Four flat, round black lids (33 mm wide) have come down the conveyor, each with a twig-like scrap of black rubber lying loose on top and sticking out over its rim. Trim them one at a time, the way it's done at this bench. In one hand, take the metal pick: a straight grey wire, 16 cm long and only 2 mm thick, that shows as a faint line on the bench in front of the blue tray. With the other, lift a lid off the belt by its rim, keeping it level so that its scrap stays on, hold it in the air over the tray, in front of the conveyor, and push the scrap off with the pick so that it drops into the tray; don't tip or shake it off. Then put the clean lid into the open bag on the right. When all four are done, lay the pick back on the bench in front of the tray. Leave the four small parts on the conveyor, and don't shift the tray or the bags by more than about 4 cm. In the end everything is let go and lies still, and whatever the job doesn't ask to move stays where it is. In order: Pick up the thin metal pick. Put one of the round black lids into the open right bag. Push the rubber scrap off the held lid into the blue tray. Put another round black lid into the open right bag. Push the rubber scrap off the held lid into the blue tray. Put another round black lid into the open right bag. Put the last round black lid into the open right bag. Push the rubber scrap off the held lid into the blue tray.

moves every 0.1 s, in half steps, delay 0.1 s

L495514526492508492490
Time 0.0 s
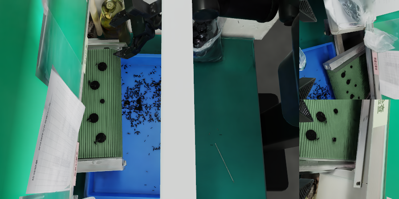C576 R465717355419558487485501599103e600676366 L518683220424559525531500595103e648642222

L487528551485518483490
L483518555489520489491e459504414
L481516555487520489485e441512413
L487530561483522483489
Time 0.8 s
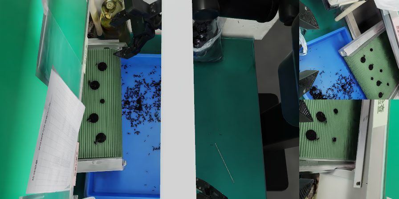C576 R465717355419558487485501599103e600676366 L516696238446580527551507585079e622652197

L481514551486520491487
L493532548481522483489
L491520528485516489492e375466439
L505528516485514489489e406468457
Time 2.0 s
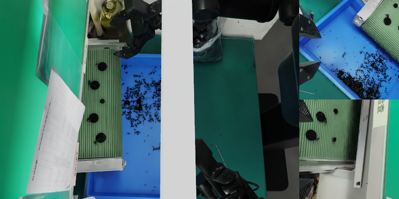C576 R465717355419558487485501599103e600676366 L529716253470593520574510566046e589647181

L548532499494508492500
L544532498494506494492
L554540501494506492492e496490494
L568546506495508490494e494490494
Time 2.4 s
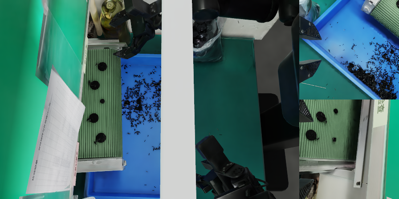C576 R465717355419558487485501599103e600676366 L539724254475595517578509562039e589644179

L542532496494506494500
L542530500494506494493
L548540499494508494493
L562546505494508492495e502510506
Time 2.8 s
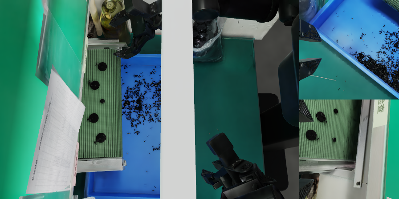C576 R465717355419558487485501599103e600676366 L549731254480597514581508557033e589644179

L546532502494506492500
L540532500494506494492
L544540498494506494492
L564548501495508490494
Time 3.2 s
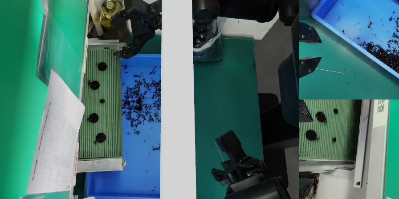C576 R465717355419558487485501599103e600676366 L558738254485598511584507553026e589646180

L544532502496506494500
L538536498496506494500
L539552490492508492500e488512507
L547560489493508490500e487516511
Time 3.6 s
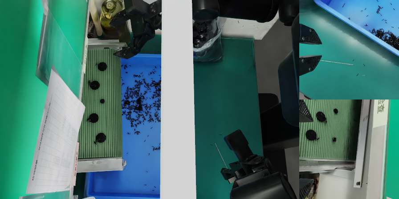C576 R465717355419558487485501599103e600676366 L567747253491599508587504549022e590649182

L522536493496506496500
L521538489496506496500
L523554485494508494500
L529560482492508492500
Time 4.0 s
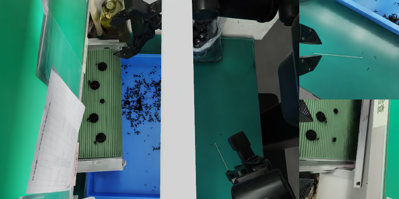C576 R465717355419558487485501599103e600676366 L573756251496600505590502544022e589651184

L519542489494506496500
L512536493
L508536496498502498500
L510534493
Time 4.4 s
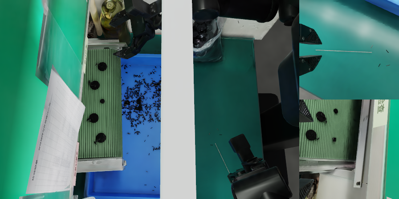C576 R465717355419558487485501599103e600676366 L577765249499600501591501541022e588654186

L504526496498502498500
L504516496
L498512500
L498514500
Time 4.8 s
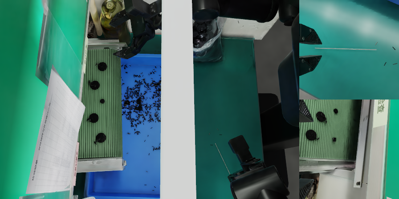C576 R465717355419558487485501599103e600676366 L579770248500600500592500540022e587656188

L498514500
L500512500
L500512500
L500512500
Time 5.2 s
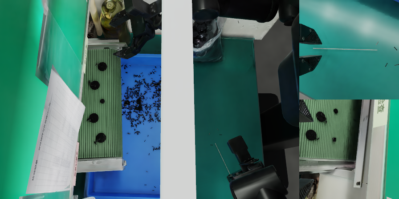C576 R465717355419558487485501599103e600676366 L579773248500600500592500540022e587657189

L498512500
L498508500
L498504500
hold
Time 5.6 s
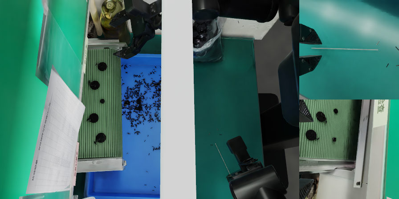C576 R465717355419558487485501599103e600676366 L578774248500600500592500540022e587657189

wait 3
L500504498
L500508498
L500510498
L498510498
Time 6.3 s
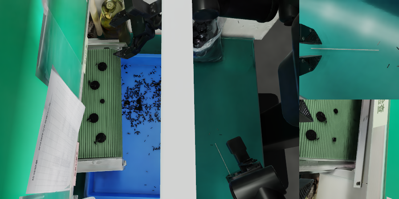C576 R465717355419558487485501599103e600676366 L578775248500600500592500540022e587657190

L498510498
L498508498500502500500
L498508498
L498508498
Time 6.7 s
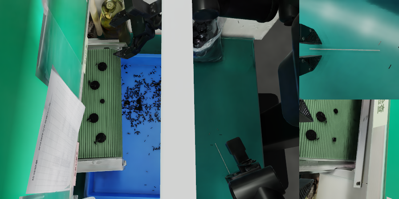C576 R465717355419558487485501599103e600676366 L578777248500600500592500539022e586658190

L498508498
L500508500
L500508500
L500508500
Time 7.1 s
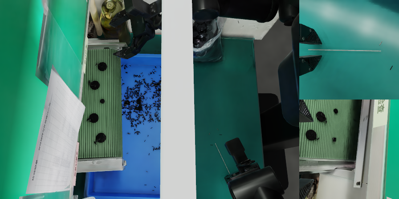C576 R465717355419558487485501599103e600676366 L578779247500600500592500539022e586658191

L500506500
L500504500
L500504500
L500506500
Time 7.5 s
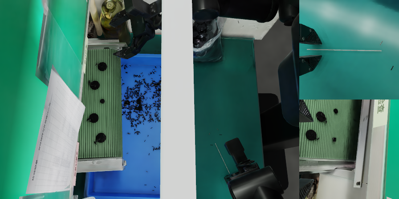C576 R465717355419558487485501599103e600676366 L578780247500600500592500539022e586659191

L500506500
L500504500
L500500500
hold
L500498500
L500496500
hold
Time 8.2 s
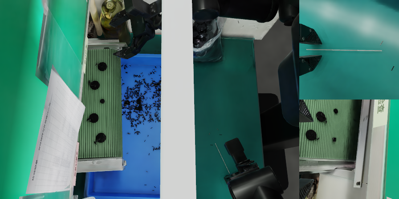C576 R465717355419558487485501599103e600676366 L578780247500600500592500539022e586659191

L500498498500500500478
L500498498500500500478
L500498498500500500486
hold
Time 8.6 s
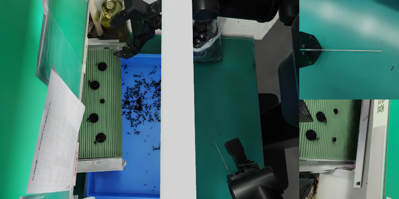C576 R465717355419558487485501599103e600676366 L578780247500600500592500539001e586659191

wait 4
L500490500
L500480500
L495452510
L493426520
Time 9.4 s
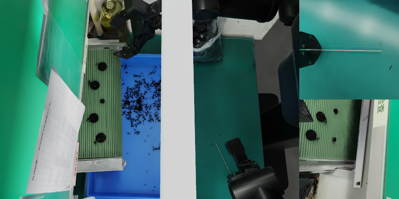C576 R465717355419558487485501599103e600676366 L578777247500600500592500539001e586658190

L488416529
L491416528
L493450518
L497486510
